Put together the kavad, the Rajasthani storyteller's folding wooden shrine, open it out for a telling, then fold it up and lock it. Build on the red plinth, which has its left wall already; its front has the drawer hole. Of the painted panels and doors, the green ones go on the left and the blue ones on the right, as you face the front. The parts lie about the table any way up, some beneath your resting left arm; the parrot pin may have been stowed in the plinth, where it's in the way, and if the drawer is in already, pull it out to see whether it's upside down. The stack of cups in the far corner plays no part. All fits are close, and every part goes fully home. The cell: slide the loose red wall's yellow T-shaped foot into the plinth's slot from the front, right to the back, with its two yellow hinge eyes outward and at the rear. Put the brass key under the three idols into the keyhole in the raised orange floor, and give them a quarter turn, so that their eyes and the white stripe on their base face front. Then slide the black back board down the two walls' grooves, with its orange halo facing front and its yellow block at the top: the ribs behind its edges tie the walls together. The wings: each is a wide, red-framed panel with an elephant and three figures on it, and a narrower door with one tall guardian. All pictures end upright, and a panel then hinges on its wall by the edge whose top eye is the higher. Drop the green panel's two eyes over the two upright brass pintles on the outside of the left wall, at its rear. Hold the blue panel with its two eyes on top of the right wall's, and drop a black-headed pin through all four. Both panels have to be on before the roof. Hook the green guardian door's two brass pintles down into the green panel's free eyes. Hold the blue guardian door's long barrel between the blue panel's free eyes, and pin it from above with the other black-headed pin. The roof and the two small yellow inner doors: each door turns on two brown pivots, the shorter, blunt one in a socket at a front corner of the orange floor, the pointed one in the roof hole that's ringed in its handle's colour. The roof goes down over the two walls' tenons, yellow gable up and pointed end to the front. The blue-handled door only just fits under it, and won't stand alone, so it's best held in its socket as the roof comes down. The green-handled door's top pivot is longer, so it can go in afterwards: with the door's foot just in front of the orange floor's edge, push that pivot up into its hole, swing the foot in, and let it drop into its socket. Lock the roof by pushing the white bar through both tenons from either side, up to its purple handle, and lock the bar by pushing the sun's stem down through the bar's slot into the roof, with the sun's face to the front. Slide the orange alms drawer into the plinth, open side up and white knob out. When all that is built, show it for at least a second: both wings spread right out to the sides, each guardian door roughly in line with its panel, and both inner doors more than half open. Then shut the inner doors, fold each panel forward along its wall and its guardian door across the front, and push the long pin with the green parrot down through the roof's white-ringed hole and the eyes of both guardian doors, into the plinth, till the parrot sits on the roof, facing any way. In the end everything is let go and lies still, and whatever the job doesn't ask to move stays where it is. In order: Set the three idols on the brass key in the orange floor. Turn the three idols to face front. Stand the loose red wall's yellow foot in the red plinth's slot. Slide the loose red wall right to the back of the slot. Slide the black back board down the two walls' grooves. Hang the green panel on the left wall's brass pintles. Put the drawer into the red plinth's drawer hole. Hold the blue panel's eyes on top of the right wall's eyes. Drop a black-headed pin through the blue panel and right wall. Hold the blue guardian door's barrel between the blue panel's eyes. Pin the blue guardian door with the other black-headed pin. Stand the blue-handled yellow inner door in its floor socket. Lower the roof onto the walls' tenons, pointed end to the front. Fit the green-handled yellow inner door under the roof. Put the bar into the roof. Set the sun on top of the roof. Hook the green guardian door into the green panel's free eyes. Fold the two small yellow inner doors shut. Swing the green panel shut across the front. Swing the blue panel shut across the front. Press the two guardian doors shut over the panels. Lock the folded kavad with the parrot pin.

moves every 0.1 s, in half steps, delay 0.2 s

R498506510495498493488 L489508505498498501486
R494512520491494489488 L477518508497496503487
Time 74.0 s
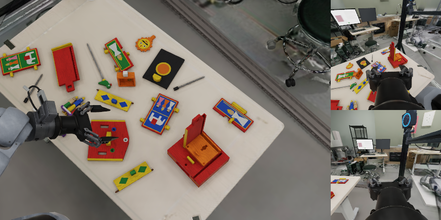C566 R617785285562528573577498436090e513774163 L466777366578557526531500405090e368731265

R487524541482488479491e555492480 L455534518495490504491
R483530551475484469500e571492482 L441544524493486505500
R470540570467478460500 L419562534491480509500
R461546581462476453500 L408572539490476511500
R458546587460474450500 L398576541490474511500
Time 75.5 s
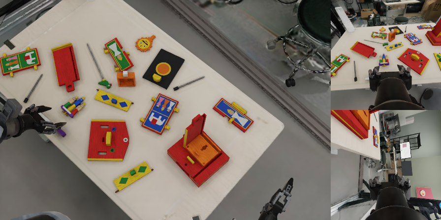C566 R592807331552526581516404521079e551772182 L412819392546574548573500431077e370736270

R440522557465472441500e505500557 L507526516
R436524553465472441500 L507514510
R438518552463472437500 L502506504
R434512549465472437500e514490557
R431508546467470436500e506492552
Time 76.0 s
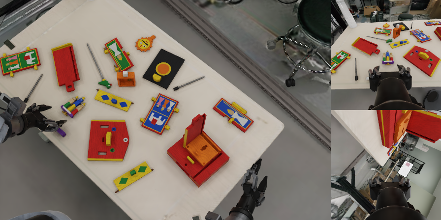C566 R576811347546526585452427549079e557770198 L411826397543575549575500434077e373739275

R430510535467470436500
R433504532470470432500
R433498526472468432500
R430500520472468432500
R431492513474466433500
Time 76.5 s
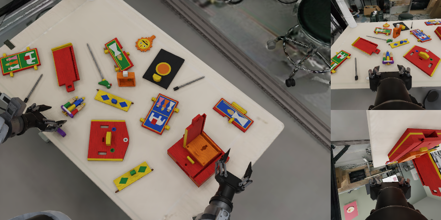C566 R558811356538526589411485542079e563765211 L411827397543575549575501434077e373740275

R426490506474466433500
R432484495476466432500
R428478490479462433500
R433476477483462433500
R437474467484462435500
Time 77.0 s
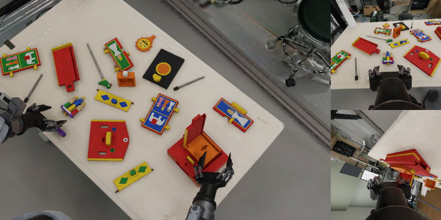C566 R540809357526527593413549510079e571756220 L411827397543575549575501434077e373740275

R439474451487460436500
R442466443490458439500
R450470428491458445500e562390540
R454466422493460449500e555376550
R470470428497466458500
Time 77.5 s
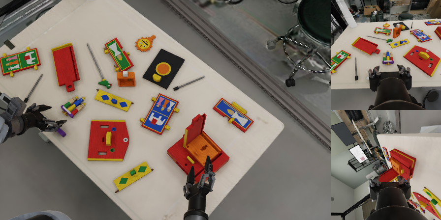C566 R525802345508527596456587479079e583740226 L411827397543575549575501434077e373740275

R474476433498470470500
R491486449498482481500e517428528
R496490467498488490500e504438538
R493496484499492494500
R499500494
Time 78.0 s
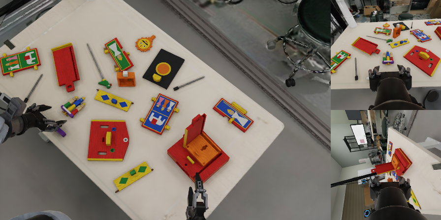C566 R520797331494529595484594470079e590720233 L411827397543575549575501434077e373740275

hold
hold
hold
L507510510
L515520520500502500500
L519524522502504499500
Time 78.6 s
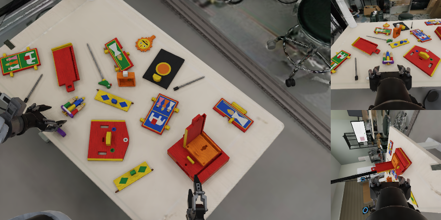C566 R520797330494529595486594470079e590717235 L411827397543575549575501434077e373740276

L516524521
L514524516
L513520514
L509516509
L505512507
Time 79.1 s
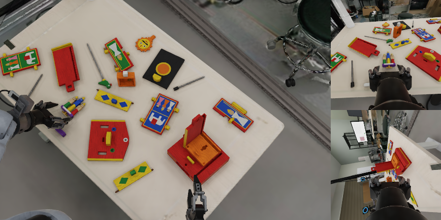C566 R520797330493529595486594470079e590717235 L415833402544575549574501432077e375743281

L502504504
hold
L500500500501500502466
L500500500501500502466
L503500497498502501476
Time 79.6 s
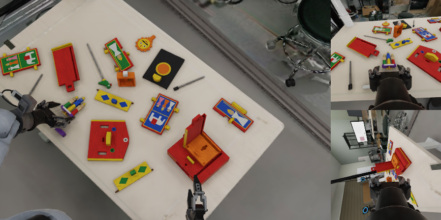C566 R520797330493529595486594470079e590717235 L415834404544575550574502432068e376744283

L501500497497502499486
L501500497499500498486
L499502498500498500486
hold
hold
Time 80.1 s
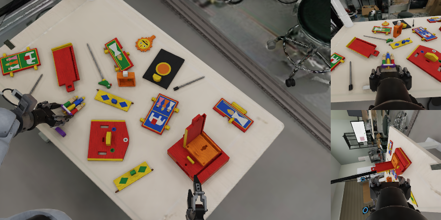C566 R520797330493529595486594470079e590717235 L416834403544575549573502432059e376744283

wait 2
L499488498
L499474498
L505460498502504499490
L512454497504506498490
L530456489508512499490
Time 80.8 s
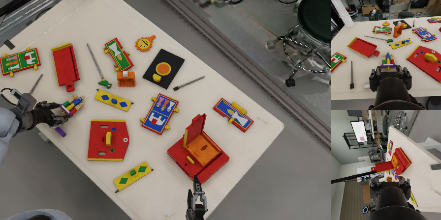C566 R520797330493529595486594470079e590717235 L416830403544576549573502432059e375742281

L546458480513518499490
L569464463518528501490
L583464455522534501490
L595468447525538502490
L597472444528538503490
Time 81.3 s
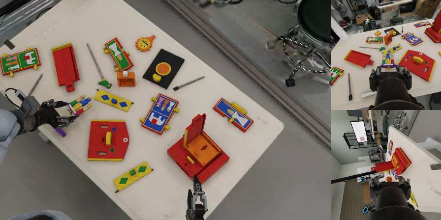C566 R520797330493529595486594470079e590717235 L428821396553569549559512420059e373739276

L602474439529538502490
L601474437529538502490
L601474437531538501490
L600474438534536502490
L599478436534534502490
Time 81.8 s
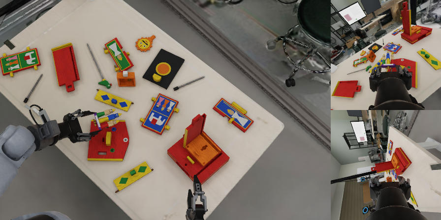C566 R520797330493529595486594470079e590717235 L450815384565559547532534412059e371738270

L601476436533534501490
L601474436533534501490
L601474436535532500490
L602472435537530499490
L602474435537530499490
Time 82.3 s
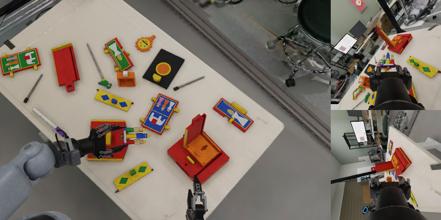C566 R520797330493529595486594470079e590717235 L476809367578546542502565424059e373740266

L603472437536528497490
L601472437536526497490
L597476437535524495490
L594476441535522495490
L577482451526518495490
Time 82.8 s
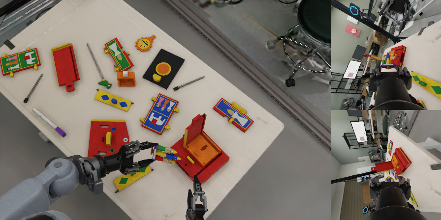C566 R520797330493529595486594470079e590717235 L500804352588533535487587452059e377745264

L564482461520514496490
L543490474514510498490
L530492480509506496490
L514496492
L504502498
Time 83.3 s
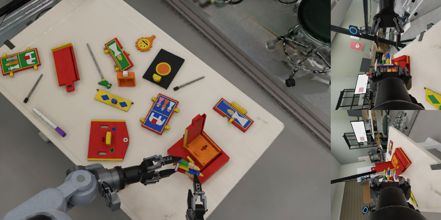C566 R520797330493529595486594470079e590717235 L514801344592524530485594470059e381750264

hold
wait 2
R500504511
R499506522501500502500
R500508530502502504500e481490537
R503510531e479488542
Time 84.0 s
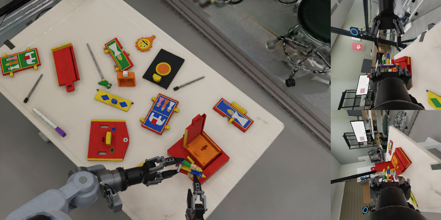C566 R520797332493529595485594470079e589717237 L514801343592524530485594471059e382751264

R501506532
R507508530503500501500
R503506527
R501508526
R498504521
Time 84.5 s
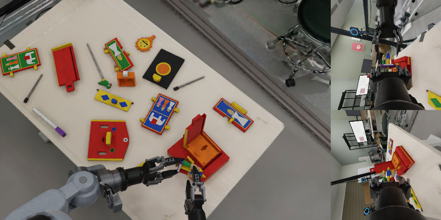C566 R520800338493528596483594472079e586717242 L514801343592524530485594471059e382751264

R502504514
R503504507
R502502504
R501500502498500501463
R501500502498500501463
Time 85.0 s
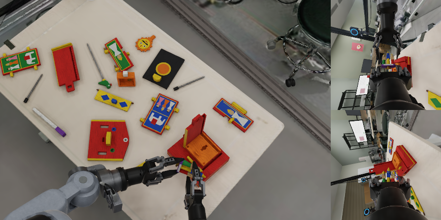C566 R520800341493527596483594472079e584717244 L514801343592524530485594471059e382751264

R502498504500500500473
R501498502500500500487
R501498502500500500487
R501498502500500500487
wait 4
L501500497500500500514
L501500497500500500510
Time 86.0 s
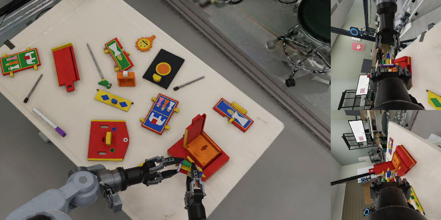C566 R520800341493528596483594471056e585717244 L514801343592524530485594471059e382751264

L499500498500500500508
hold
L499504498
L499504498
L499504498
L499504498
L499504498
L499504498
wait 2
R500492504496504506490 L487500495
R498484510492506512490 L474496492
R497466517489508525490 L468492492498500501500
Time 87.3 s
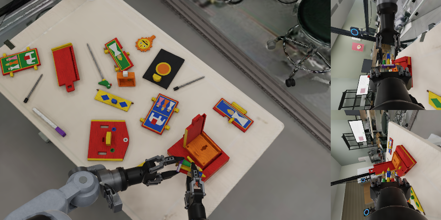C566 R520800342494529595481594470056e585716243 L514801343592524530485594471068e381750263

R500454524484512533490 L466494493496498502500
R502442534480520544490 L477502502486494502460
R499436538478524554490e526504456 L486508508474488501460
R502436539477528561490e522520451 L489514516461482500460
R508444538476534563490 L490520517452476500461
